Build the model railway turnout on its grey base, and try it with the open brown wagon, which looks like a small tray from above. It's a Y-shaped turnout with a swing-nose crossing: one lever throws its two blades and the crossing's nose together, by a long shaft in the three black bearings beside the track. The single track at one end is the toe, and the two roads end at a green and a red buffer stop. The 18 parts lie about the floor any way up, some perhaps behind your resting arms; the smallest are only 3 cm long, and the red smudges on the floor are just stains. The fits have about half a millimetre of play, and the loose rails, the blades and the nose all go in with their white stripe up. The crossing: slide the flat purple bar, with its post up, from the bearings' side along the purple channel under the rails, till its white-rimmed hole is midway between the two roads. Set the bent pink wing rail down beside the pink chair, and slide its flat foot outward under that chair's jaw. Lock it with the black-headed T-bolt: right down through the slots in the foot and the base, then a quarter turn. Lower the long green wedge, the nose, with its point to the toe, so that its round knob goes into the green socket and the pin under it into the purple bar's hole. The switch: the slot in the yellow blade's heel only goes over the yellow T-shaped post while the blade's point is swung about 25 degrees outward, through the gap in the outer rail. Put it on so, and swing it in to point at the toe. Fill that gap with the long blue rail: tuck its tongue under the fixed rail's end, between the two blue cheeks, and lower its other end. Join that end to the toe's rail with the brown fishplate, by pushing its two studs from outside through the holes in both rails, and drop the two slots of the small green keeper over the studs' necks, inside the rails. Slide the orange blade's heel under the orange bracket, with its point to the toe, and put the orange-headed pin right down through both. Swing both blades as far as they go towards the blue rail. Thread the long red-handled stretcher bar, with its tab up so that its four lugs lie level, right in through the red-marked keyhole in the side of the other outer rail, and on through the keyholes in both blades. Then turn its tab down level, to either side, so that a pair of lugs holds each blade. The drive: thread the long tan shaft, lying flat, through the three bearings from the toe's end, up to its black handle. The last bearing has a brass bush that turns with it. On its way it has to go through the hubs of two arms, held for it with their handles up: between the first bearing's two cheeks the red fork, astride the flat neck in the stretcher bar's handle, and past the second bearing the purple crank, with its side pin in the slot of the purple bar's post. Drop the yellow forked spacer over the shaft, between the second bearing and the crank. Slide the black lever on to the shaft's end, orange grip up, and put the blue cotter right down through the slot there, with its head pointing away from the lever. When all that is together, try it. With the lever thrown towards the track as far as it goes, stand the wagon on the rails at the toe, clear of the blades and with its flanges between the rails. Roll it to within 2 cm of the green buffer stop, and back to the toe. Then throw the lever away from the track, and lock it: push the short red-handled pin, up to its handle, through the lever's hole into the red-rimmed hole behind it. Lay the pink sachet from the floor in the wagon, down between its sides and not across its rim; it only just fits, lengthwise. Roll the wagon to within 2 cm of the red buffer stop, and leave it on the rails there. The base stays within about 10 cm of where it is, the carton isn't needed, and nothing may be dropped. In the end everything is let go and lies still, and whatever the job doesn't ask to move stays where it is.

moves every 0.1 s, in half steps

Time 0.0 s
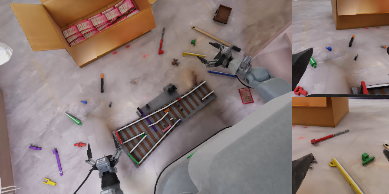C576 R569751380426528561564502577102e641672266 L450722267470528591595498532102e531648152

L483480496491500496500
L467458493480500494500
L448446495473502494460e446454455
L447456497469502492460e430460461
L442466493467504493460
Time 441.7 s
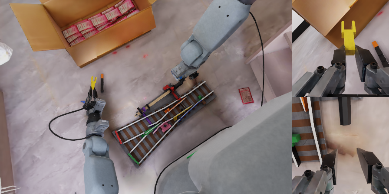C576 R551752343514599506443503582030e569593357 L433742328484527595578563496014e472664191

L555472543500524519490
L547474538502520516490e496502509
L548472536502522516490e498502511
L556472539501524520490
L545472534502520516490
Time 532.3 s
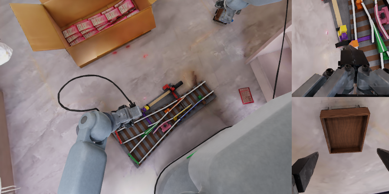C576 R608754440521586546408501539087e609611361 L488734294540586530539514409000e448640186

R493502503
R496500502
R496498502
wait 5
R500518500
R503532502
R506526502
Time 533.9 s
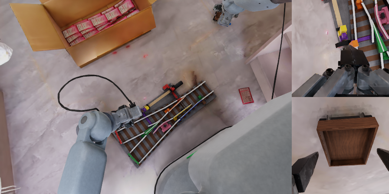C576 R609762440520587545408501539087e607620359 L488734294540586530539514409000e448640186

R501512506
R501510506
R501512506
R503514507
R501512506
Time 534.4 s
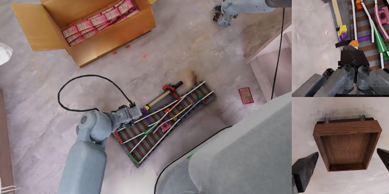C576 R609765441520587545408501539087e606624358 L488734294540586530539514409000e448640186

R502504504
hold
hold
hold
R501500503500498500460
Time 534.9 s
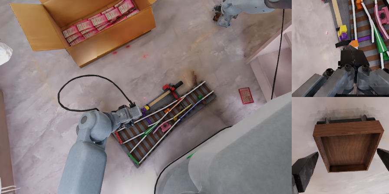C576 R609765442520587545408501539082e606625357 L488734294540586530539514409000e448640186

R501500503500498500460
R502500501500500500460
R503500499500500500460
R503500499500500500460
R503500499500500500460
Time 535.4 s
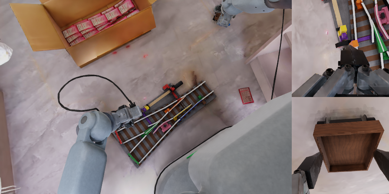C576 R609765442520587545408501539072e606624358 L488734294540586530539514409000e448640186

R501502498
R501502498
R502500501
R502500501
R501490496501484496490
R498478492502468494490
R499470483500462493490
R500468478500460493490
R493474467497460493490
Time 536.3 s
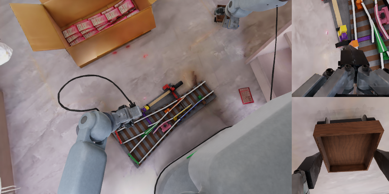C576 R607760438510586550401506509072e608614361 L488734294540586530539514409000e448640186

R491476458495462492490
R488478452494462494490
R484478447494462494490
R486480441494462494490e484452506
R483482434493462493490e480454506
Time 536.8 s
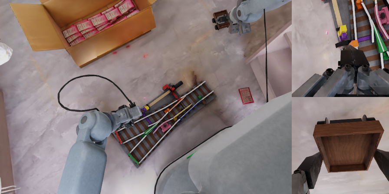C576 R602756424497588547404511474072e608602363 L488734294540586530539514409000e448640186

R481484430493462493490
R478484431493466493490
R484490451496478495490
R483490453496478495490
R482490443494472494490e502476501
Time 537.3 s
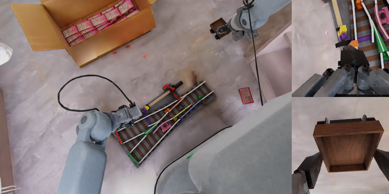C576 R597753409490591540415514448072e604595363 L488734294540586530539514409000e448640186

R483492446495476497490e512480500
R483492446497478498490
R479492441496474495490
R480494442494476494490
R482494440496474495490e503486499
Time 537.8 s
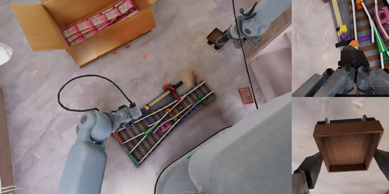C576 R592752394485593533430514430072e601591363 L488734294540586530539514409000e448640186

R481494438496472495490e507486500
R479496436495478497490
R477496437497476498490
R478496435498472496490
R483498434496474495490e500494500
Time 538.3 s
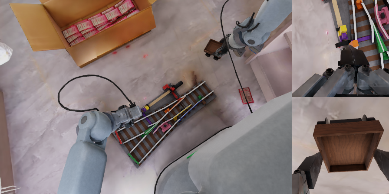C576 R587751377482595526450514415072e597589363 L488734294540586530539514409000e448640186

R480498435497474498490e512496500
R478496435497474501490
R477498437496476499490
R480500435496474499490
R480500432497470501490e500506500
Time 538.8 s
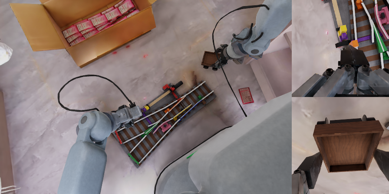C576 R581751362476596518472511405072e595589363 L488734294540586530539514409000e448640186

R485502438498474499490e513506502
R483502439496476502490
R476502434495470504490
R483502446496476502490
R487502446498474503490e504510501
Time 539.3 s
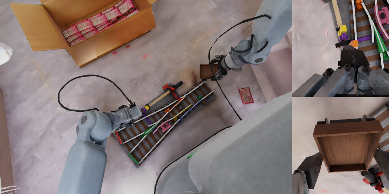C576 R576751347471595509496508400072e592591363 L488734294540586530539514409000e448640186

R484504440497466505490e509514501
R488502456495480504490
R486502462497480505490
R485502461496472507490
R490504465494478506490e513510502
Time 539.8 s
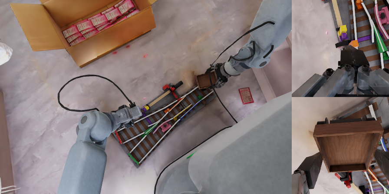C576 R573752335466594498520505402072e592594363 L488734294540586530539514409000e448640186

R495506475496478507490e527508503
R491504480497478508490
R490504479496480507490
R494502487497486505490e518504502
R497504491497486505490e528504501
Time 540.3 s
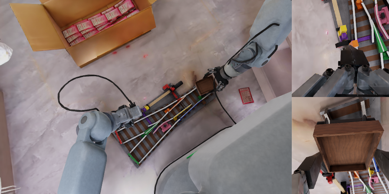C576 R572752329462592488536503407072e595596363 L488734294540586530539514409000e448640186

R494502491496484507490
R490502489496482507490
R495504492496484507490
R498506492492476509490e528510501
R500506493491466511490e537514502
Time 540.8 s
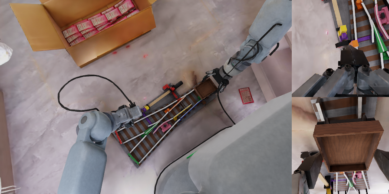C576 R571753325460588474554500416072e598597363 L488734294540586530539514409000e448640186

R494504506496482509490
R492502509
hold
hold
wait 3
R499506502
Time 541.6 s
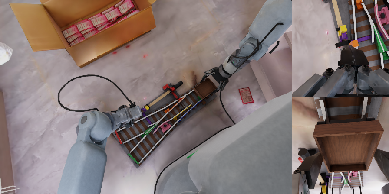C576 R570754326459586471558501419072e602599363 L488734294540586530539514409000e448640186

R499514504499500497490
R501516503
R499516502e527516499
R500510500e533512500
R499506502
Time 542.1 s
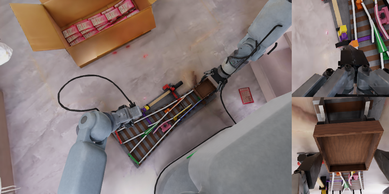C576 R570757326460587471558500419072e605602363 L488734294540586530539514409000e448640186

R497504501
R501506498
R501506498
R500506500
R500506500e514506500
